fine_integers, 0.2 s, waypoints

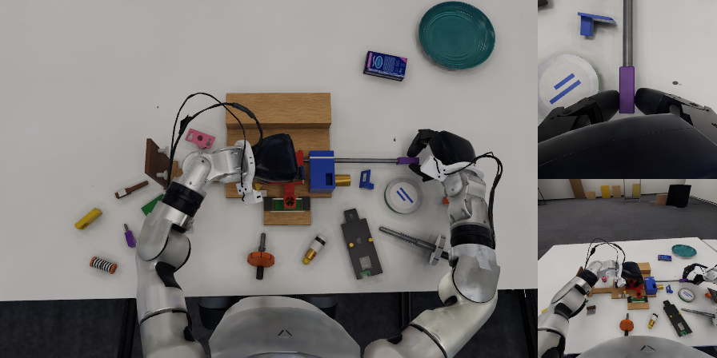R 373 -275 39, -1 50 -86, 100 2 0, 13, tips -19 70 118, -18 99 118, -53 46 56. L 323 15 68, -4 2 -100, 0 -100 -2, 20, tips 7 70 122, 12 105 121, 51 52 62. Camera 147 23 832, 22 1 -98, 3 -100 0
37345,-27531,3860,-19001,-19448,-5153,1331,-1876,7004,11751,-1840,9891,11757,-5264,4643,5575,32337,1503,6789,-31176,-11,566,1962,661,7043,12250,1224,10523,12112,5079,5213,6169

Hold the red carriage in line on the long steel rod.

37333,-27512,3867,-18997,-19450,-5151,0,-1878,6992,11752,-1846,9910,11762,-5264,4643,5574,32450,826,6919,-31168,17,503,23,662,7048,12243,1229,10541,12117,5079,5213,6169
